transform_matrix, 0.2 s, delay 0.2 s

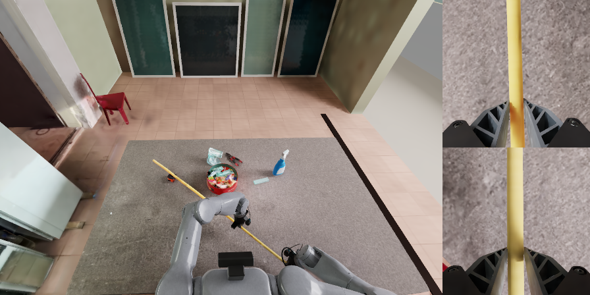R 182 -331 73, 17 17 -97, 74 -67 1, 15. L 394 -90 84, -13 -13 -98, -74 67 1, 14. Camera -112 58 1326, 69 -3 -72, -3 -100 1
right matrix: 0.646 0.743 0.172 0.182 0.724 -0.669 0.171 -0.331 0.242 0.014 -0.970 0.073; gripper: 0.015
left matrix: -0.661 -0.739 -0.129 0.394 -0.728 0.674 -0.130 -0.090 0.183 0.008 -0.983 0.084; gripper: 0.014

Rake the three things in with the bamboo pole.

right matrix: 0.665 0.727 0.170 0.183 0.705 -0.686 0.178 -0.322 0.247 0.001 -0.969 0.073; gripper: 0.000
left matrix: -0.682 -0.720 -0.129 0.404 -0.708 0.694 -0.129 -0.089 0.183 0.003 -0.983 0.084; gripper: 0.000
